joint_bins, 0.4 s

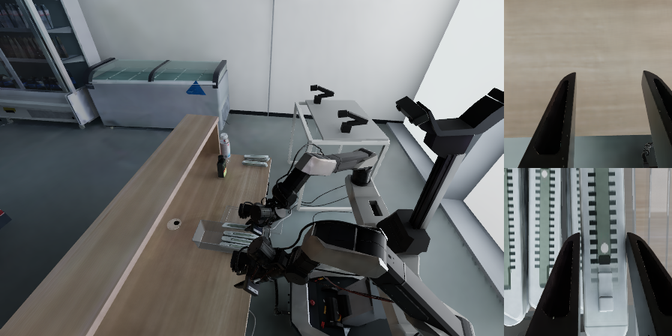R joints 40 160 -125 20 -36 28, 501 -31 94, 64 -14 -76, -6 -99 13, 22. L joints -18 133 -64 -31 12 -9, 500 204 136, 71 -4 -70, -6 -100 0, 33. Camera 422 538 864, 8 -78 -62, -99 -11 0

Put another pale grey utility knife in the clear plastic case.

127 137 130 117 129 127 0 128 128 128 128 128 128 81
